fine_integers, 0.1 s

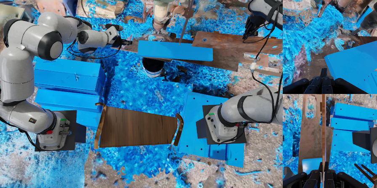R 380 -586 267, -18 3 -98, -97 13 18, 6. L 497 29 56, 30 -67 -68, -48 -72 50, 0. Camera -175 -17 1163, 28 -1 -96, -4 -100 0
38046,-58643,26688,19818,-22746,-2115,635,49686,2937,5561,23492,-4755,6106,4

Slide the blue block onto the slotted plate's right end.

38041,-58644,26667,19815,-22742,-2117,5,49516,1895,3453,23311,-4674,5838,0
